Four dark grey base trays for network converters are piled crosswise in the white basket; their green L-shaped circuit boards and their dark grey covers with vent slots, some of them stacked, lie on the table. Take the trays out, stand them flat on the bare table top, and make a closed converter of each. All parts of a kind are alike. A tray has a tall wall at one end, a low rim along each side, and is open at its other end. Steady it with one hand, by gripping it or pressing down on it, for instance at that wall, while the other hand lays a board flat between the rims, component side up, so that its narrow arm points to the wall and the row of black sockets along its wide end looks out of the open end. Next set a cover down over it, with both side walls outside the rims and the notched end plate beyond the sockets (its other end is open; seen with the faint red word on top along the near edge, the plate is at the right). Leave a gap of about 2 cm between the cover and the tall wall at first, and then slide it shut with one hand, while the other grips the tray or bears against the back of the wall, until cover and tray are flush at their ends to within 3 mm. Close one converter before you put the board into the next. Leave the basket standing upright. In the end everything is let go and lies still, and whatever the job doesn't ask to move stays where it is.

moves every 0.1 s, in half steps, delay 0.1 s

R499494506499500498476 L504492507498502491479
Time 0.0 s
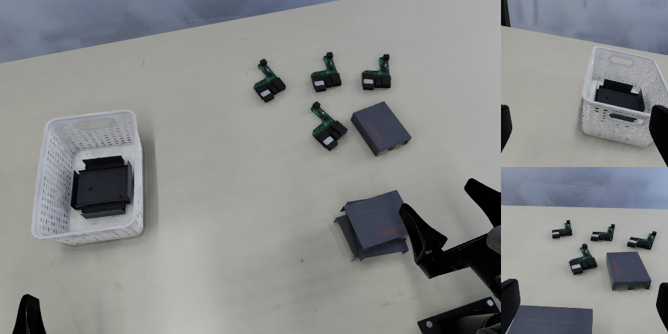C562 R561616299464526590593504536100 L425614261473522594594484531100

R497488512498500493476 L510486517498502483479
R490494530487498488488 L519486540489500462489
R482494545478496482500 L526484560483500446500
R472500559471494478500 L531492578474492431500
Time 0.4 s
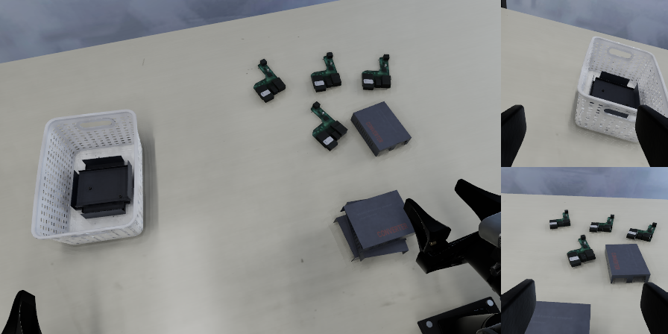C562 R561618301466535587593502536076 L426615264476532592591475532079

R468506568467494475500 L533498587468484426500
R467518572464492472500 L534502593463474426500
R467524572462490472500 L534504593460468430500
R467526572460488469500 L532510591455464435500
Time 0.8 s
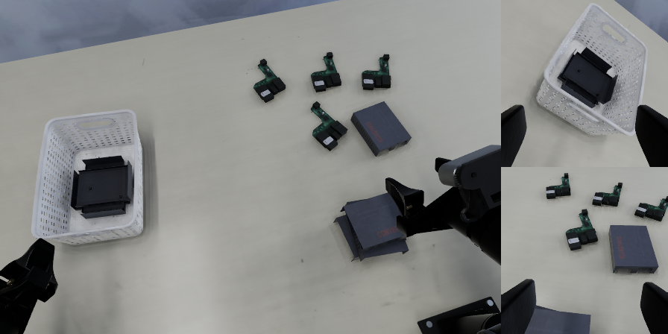C562 R556621311469557576592498538076 L432615277487557581571449548079

R469528571459488469500 L535514590453462440500
R474530570457486468500 L537518588450458444500
R478532569456486470500 L540518587449456448500
R477534566454486470500 L538522584446454453500
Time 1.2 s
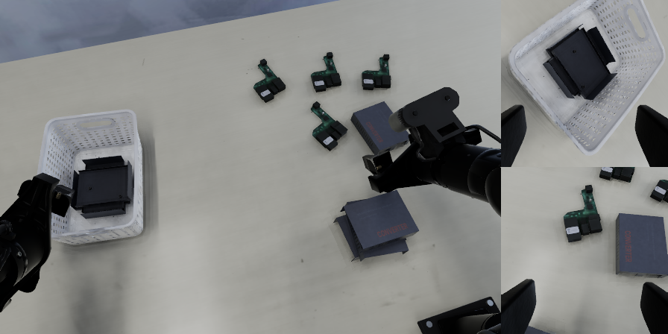C562 R551626322477578557589494545076 L437617292493580559539447575079

R477534564454486472500 L539520580445454457500
R476534562454484472500 L540526578444452463500
R472536559454480472500 L539528574443452465500
R473538557451480473500 L538538570449460472500
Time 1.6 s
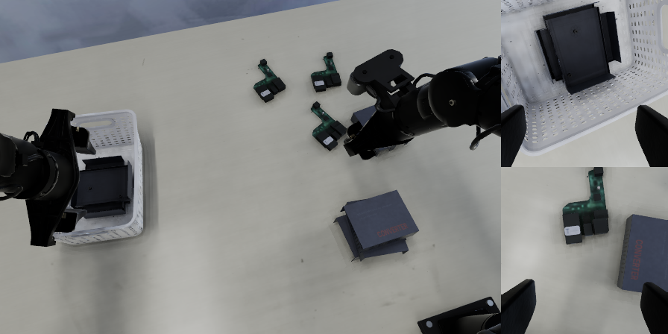C562 R547631333486593534585494553076 L442621307500595532506468595079

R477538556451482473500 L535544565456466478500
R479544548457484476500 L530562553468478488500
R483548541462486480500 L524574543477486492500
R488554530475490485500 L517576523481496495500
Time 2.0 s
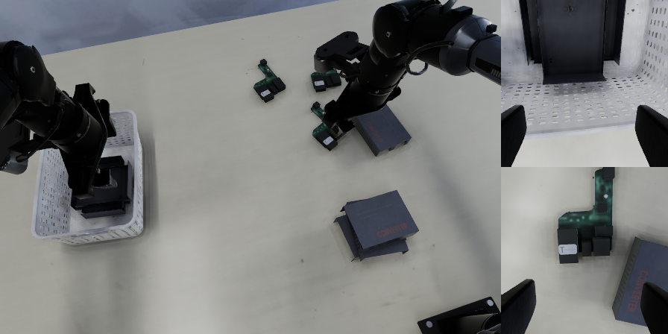C562 R543638343496600509580498560076 L446629319506599512486489598079

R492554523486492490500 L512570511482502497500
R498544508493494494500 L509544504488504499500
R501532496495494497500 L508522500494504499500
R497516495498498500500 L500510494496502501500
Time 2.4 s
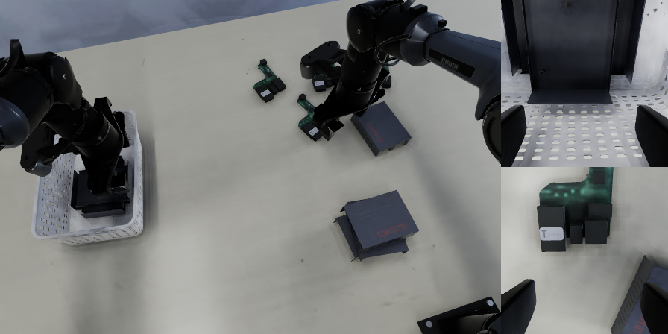C562 R542646346500600499578500563076 L447640321507600503484498599079

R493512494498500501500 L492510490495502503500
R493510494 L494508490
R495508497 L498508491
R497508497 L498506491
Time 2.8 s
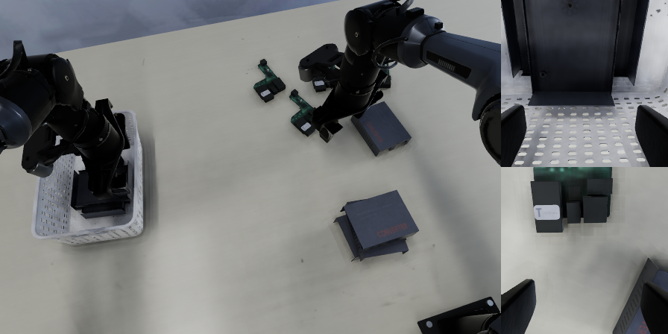C562 R541647346500600499578500563076 L447641321507600502484499599079

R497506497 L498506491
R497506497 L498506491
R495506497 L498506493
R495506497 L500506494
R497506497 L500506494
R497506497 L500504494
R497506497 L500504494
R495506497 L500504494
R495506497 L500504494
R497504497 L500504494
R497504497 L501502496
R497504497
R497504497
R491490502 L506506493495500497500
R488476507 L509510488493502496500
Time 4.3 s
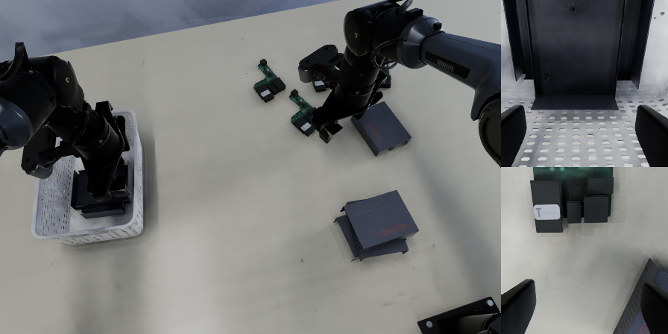C562 R541648345500600499578500563076 L447642320506600501485500599079

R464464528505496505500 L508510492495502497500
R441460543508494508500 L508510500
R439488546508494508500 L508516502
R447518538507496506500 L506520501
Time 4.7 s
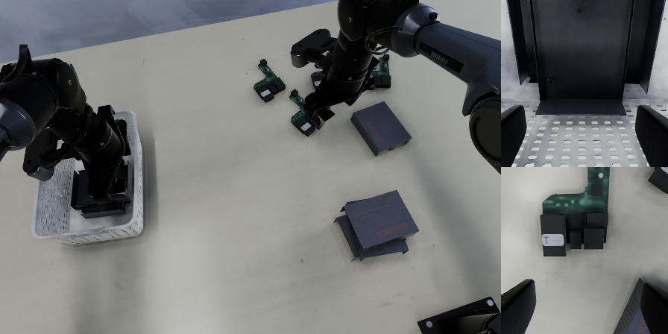C562 R536643352497600504576500565076 L447643319507600499486502599079

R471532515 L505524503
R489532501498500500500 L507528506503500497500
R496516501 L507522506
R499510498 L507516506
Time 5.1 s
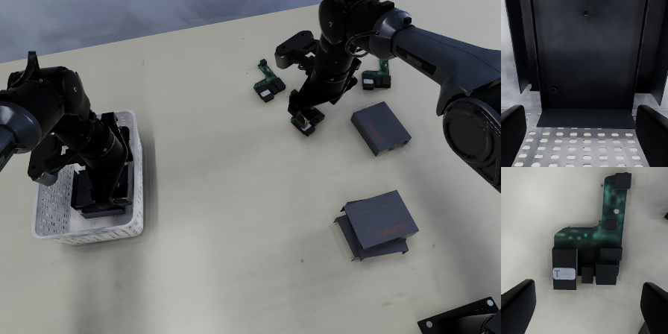C562 R531647354496600504575500566076 L447647318507600497486504599079

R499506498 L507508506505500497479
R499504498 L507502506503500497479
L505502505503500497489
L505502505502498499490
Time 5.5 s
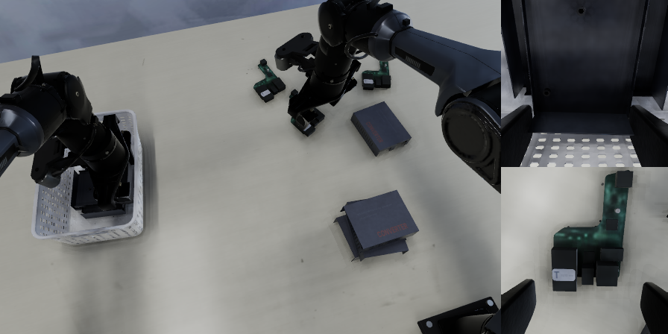C562 R531648354496600504575500566076 L447649319507600498487503599069

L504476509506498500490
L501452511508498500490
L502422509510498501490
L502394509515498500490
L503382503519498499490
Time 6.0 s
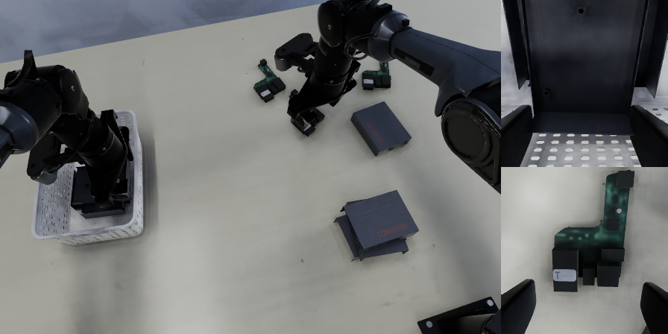C562 R531648353496600504575500566076 L447643319507600500487501599069

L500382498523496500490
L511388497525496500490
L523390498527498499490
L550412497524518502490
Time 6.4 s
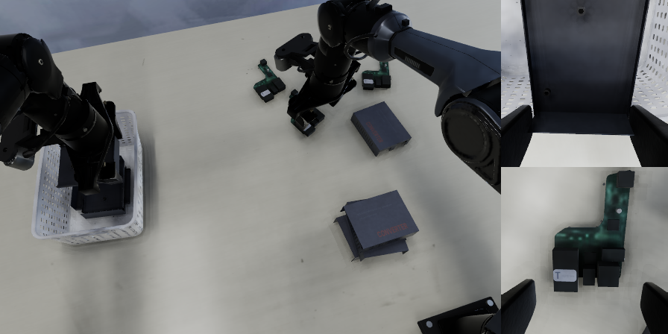C562 R531648353496600504575500566076 L448626319507599511486490599069

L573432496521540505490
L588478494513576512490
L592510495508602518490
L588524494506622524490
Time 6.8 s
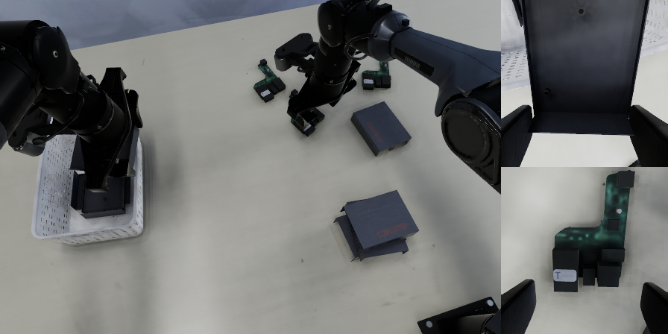C562 R531648353496600504575500566076 L459619318508598517512482598069

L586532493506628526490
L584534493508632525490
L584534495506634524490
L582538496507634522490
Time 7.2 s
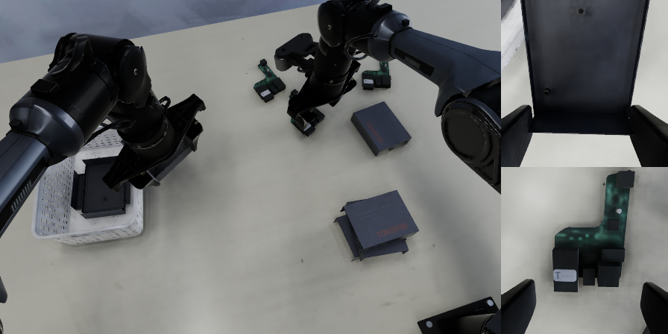C562 R531648353496600504575500566076 L473626314507599512575487564069

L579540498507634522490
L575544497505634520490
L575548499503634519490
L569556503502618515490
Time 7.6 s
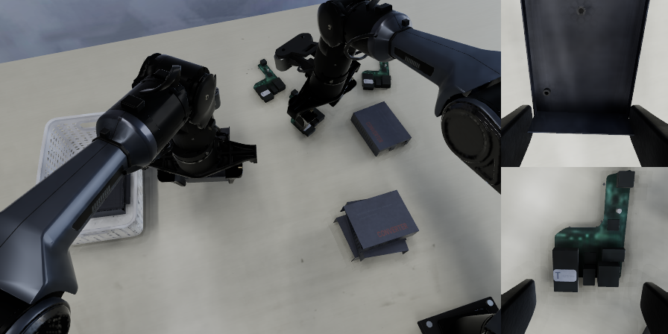C562 R531648353496600504575500566076 L484635312504600508600497494069

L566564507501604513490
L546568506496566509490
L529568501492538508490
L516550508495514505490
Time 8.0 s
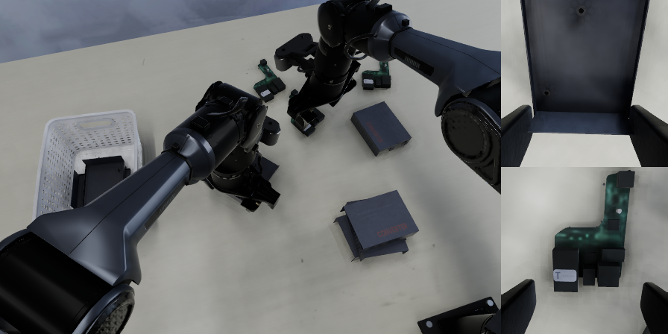C562 R531648353496600504575500566076 L492648310499600501583501444069

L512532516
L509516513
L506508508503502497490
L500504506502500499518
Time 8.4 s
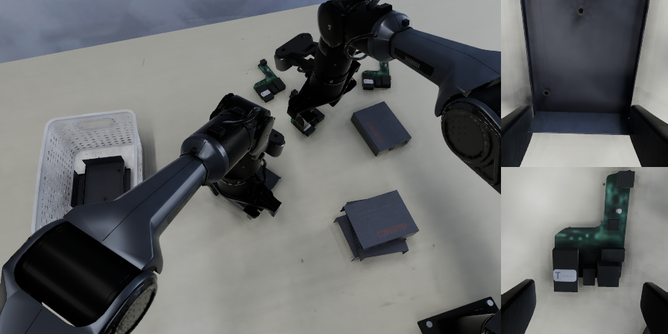C562 R531648353496600504575500566076 L493654310496600498581501441069

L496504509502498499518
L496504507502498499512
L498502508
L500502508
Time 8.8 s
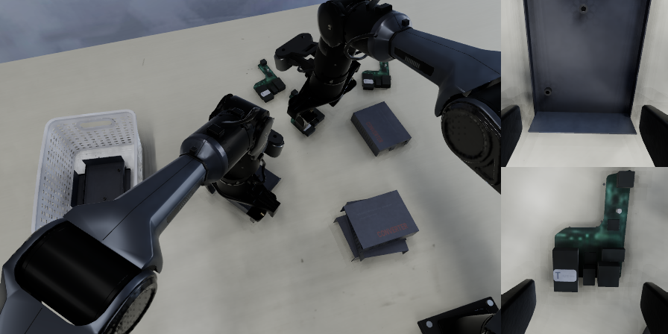C562 R531648353496600504575500566076 L492655310496600497581501441085

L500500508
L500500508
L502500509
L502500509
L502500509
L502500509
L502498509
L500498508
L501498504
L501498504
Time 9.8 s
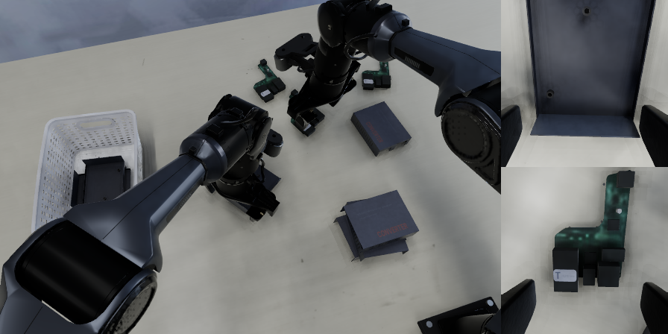C562 R531648353496600504575500566076 L492655311497600498581501441085

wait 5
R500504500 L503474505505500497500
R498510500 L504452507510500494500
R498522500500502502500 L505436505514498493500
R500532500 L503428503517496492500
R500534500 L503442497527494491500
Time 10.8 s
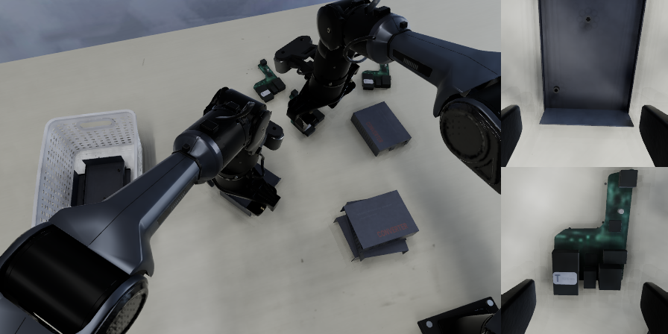C562 R530650353496600504575501566076 L493649312499600503581502441085

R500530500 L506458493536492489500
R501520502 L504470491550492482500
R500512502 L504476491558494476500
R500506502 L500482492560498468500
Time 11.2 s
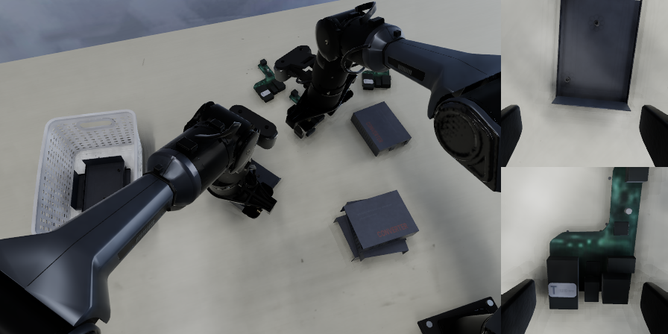C562 R531655353496600503576501565076 L491644311505597523584509446085

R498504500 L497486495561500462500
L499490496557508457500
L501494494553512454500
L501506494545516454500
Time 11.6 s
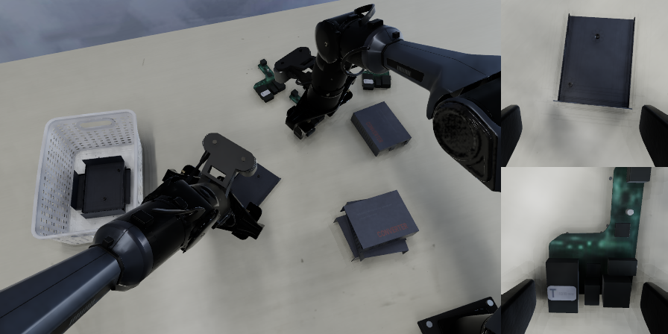C562 R530656353496600503576501565076 L490645309522583551585509448085

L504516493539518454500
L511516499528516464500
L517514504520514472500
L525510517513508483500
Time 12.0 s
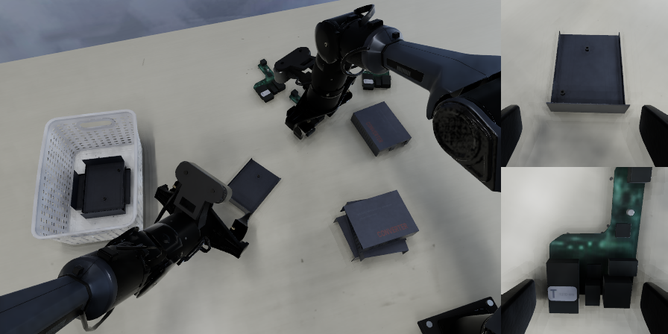C562 R530656353495600504576501565076 L490648308544565563581502442085

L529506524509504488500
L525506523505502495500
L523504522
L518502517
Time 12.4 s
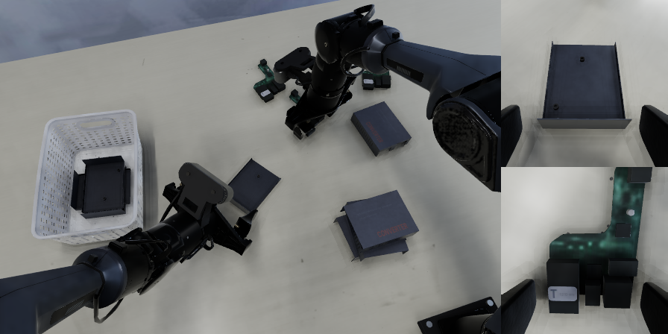C562 R530656353495600504576501565076 L493651312548560564580500440085

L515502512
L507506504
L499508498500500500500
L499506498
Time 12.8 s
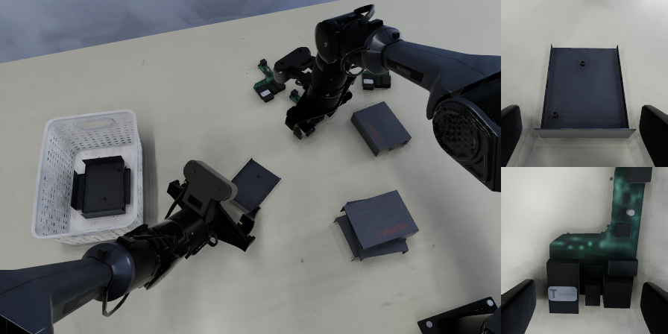C562 R530656353495600504576501565076 L494652313548560564580500440085

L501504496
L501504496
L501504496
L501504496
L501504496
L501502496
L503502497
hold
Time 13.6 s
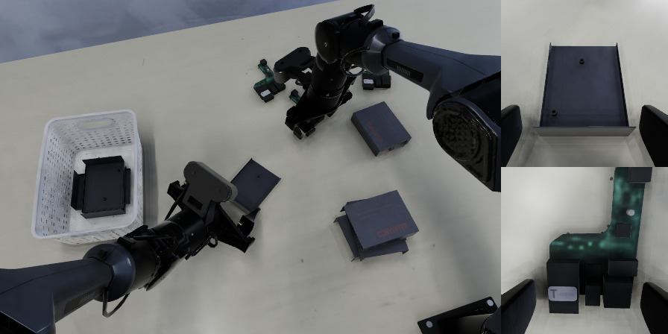C562 R530656353495600504576501565076 L494652313548560564580501439085

hold
hold
hold
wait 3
R500500500500500500469
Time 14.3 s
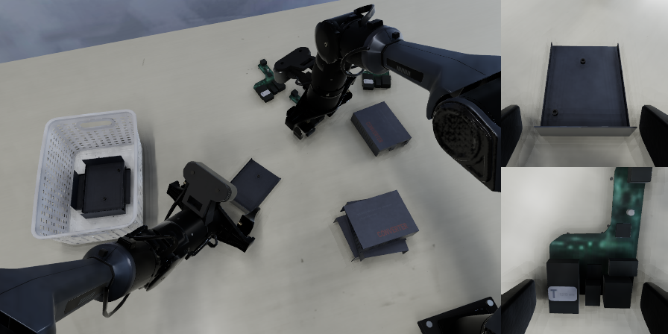C562 R530656353495600504576501565076 L494652313548560564580500440085

R500498500500500500469
R500500500500500500483
R500500500500500500491
R499472504502500500491
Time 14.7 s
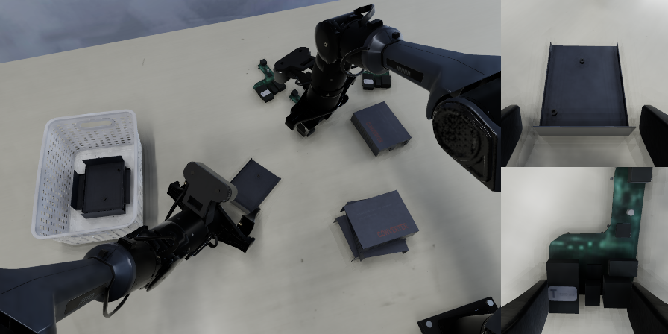C562 R530656353495600504576501565056 L494652313548560564580500440085

R496446507505500503491
R498418510506500501490
R499392512508498500490
R485400525510494501490
R472418536512488501490
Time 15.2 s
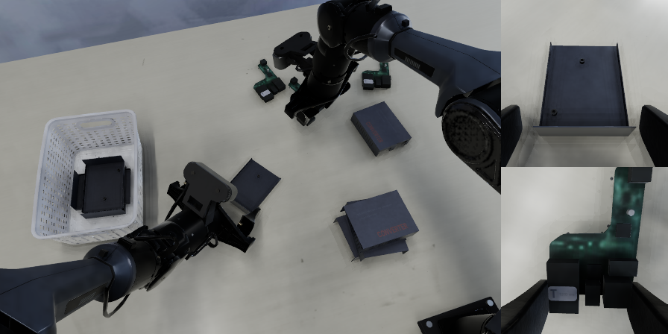C562 R529646355494600506576501565056 L494652313548560564580500440085

R446430550520460503490
R427436558526432503490
R418444539530400495490
R416448520532382490490
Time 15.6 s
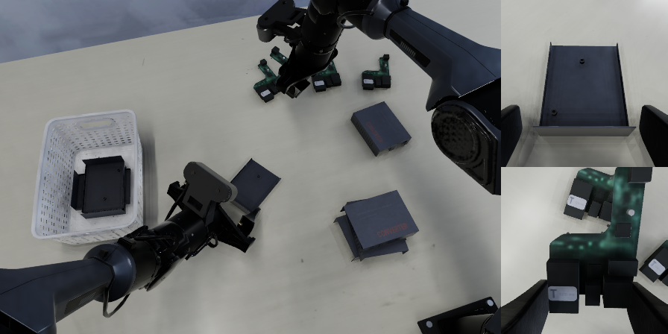C562 R520635363489598516559494580056 L494652313548560564580500440085

R431462470523370483490
R448472429514366477490
R473494398505366474490
R489508383501366473490
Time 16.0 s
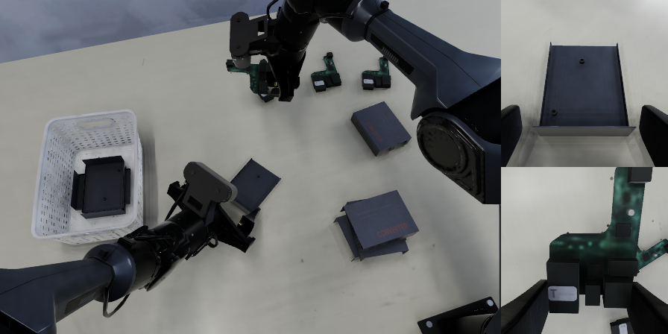C562 R510632358484597516491483598056 L494652313548560564580500440085

R499520382498378477490
R501526385495388480490
R503546402489422485490
R505566419485452488490
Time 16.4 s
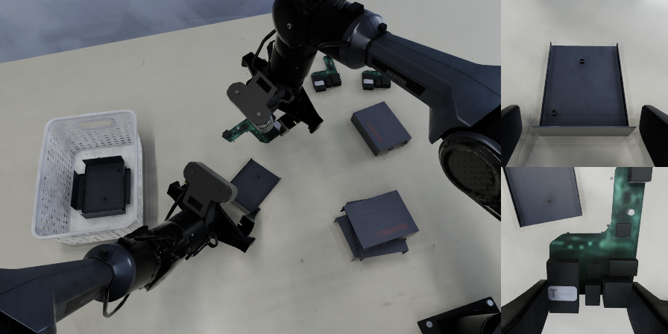C562 R511636339491600502430492571056 L494652313548560564580500440085

R499564454486478490490
R496554483491490494490
R497536495493496496490
R501522494495500497490
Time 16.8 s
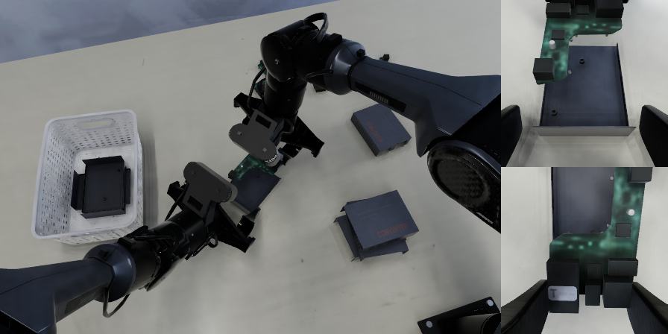C562 R511646331496600494421501561056 L494652313548560564580500440085

R501508494
hold
hold
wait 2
R500502500 L500500500500500500473
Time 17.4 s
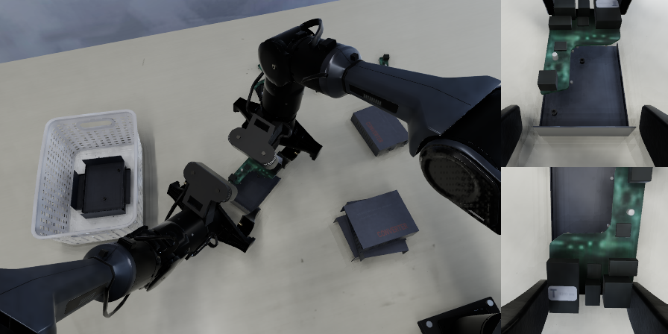C562 R511648330497600493421502561056 L494652313548560564580500440085

R498506500 L500498500500500500473
R494514499 L500500500500500500485
R493522496500498500490 L500500500500500500491
R491526494 L500500500500500500491
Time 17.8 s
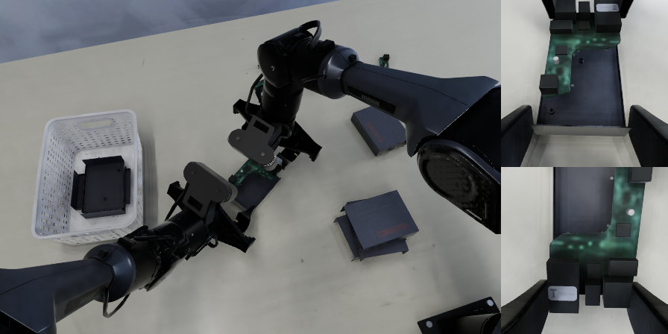C562 R511649330498600492421503561056 L494652313548560564580500440068

R491526494 L498500500500500500491
R493524494
R495522497
R497518497
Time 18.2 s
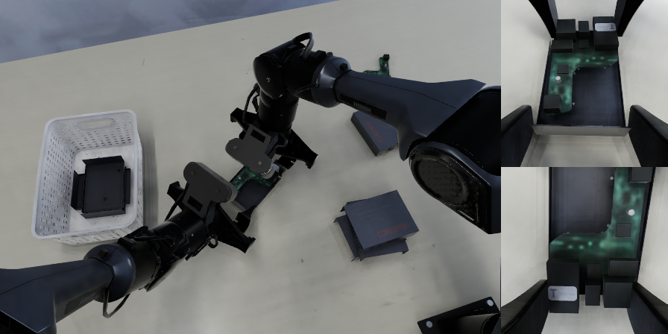C562 R510653329498600492420503560056 L494652313548560564580500440068

R496514499
R497508497
R497504497
R499502498
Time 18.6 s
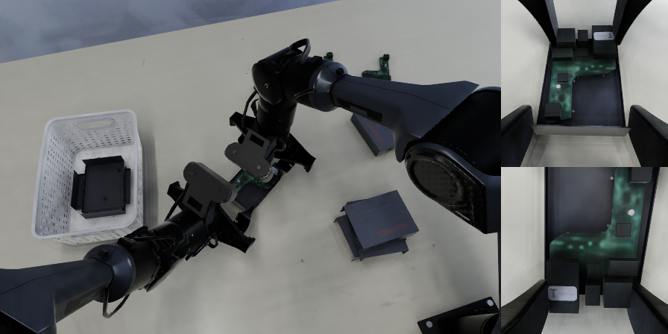C562 R510655328498600492420503560056 L494652313548559564580500440068

hold
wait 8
R500500500500500500515
R500500500500500500515
R500486498500500500510 L500500500500500500516
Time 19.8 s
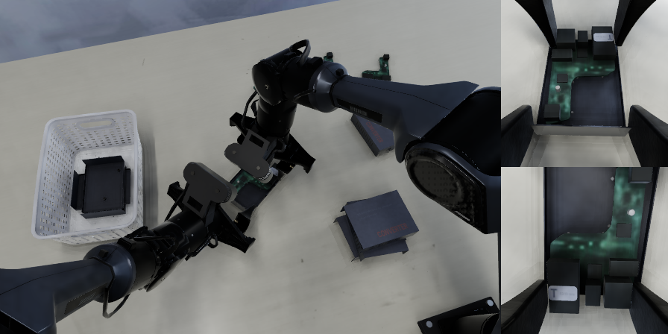C562 R510655328498600492420503560064 L494652313548559564580500440068

R500472498 L500500500500500500516
R507452506504502501523 L500500500498500500511
R511434513506506501523 L500498500
R526432503502530499512 L494490492502500499500
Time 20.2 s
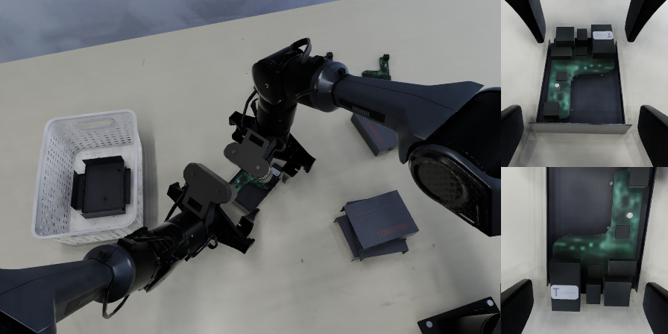C562 R509653328497600493421502561085 L494653312549560564579500439083

R542438490500552494500 L487484488505502497500
R552448484498584493500 L484486483505502497500
R554458481498606493500 L481488487505502497500
R559464480498620493500 L488490491
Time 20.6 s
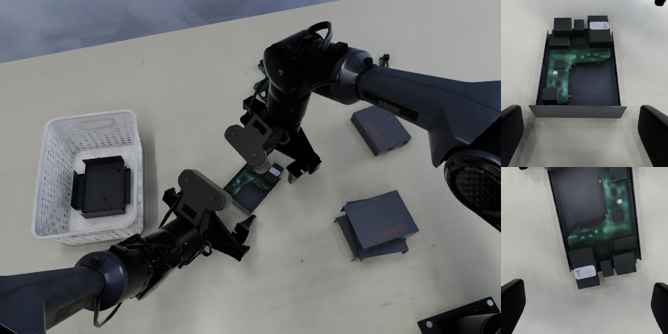C562 R513644325496600493444503583092 L492653309549560563579500438083

R559466480498628493500 L491490496
R559468480498630493500 L498486501505500497460
R559468480500630494500 L499486506505500497460
R559468480500630494500 L502496509502500499470
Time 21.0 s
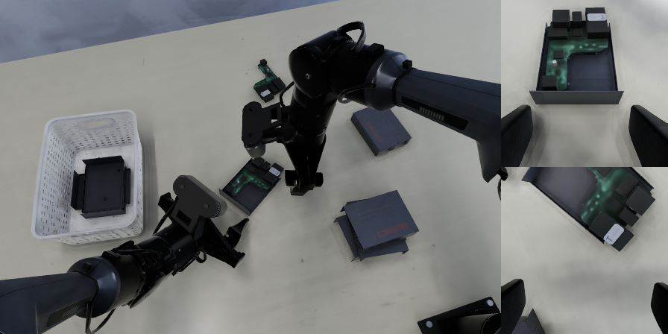C562 R520640318496600493511508599092 L491653307550560563578500438060

R559470480502630492500 L504506509498500500490
R559470478502630492500 L508504510
R563472473500630492500 L509502515
R565472473500630492500 L506500516500496500500
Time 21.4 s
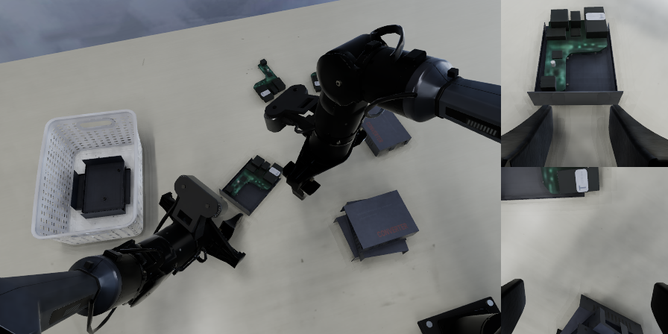C562 R527636313497600494575506566092 L491653307550560562578500437040

R565474473500630492500 L502500515499494498500
R562476475502630492500 L498502508500496500500
R563476473502630492500 L495504503
R565478471502630492500 L495502503
